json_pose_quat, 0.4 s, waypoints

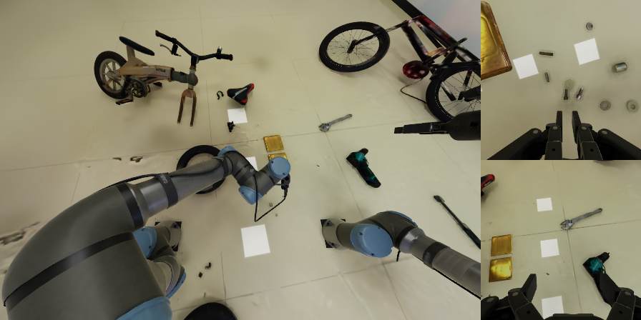R 370 -517 422, 48 -2 -87, 0 -100 2, 87. L 256 -56 67, 0 0 -100, -99 16 0, 17. Camera 105 87 807, 37 -3 -93, -1 -100 3
{"right": {"position": [0.370, -0.517, 0.422], "rotation": [0.011, 0.968, 0.003, 0.250], "gripper": 0.087}, "left": {"position": [0.256, -0.056, 0.067], "rotation": [0.000, -0.650, 0.760, 0.002], "gripper": 0.017}}

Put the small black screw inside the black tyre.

{"right": {"gripper": 0.088}, "left": {"position": [0.254, -0.066, 0.014], "rotation": [0.001, -0.692, 0.722, 0.003], "gripper": 0.016}}
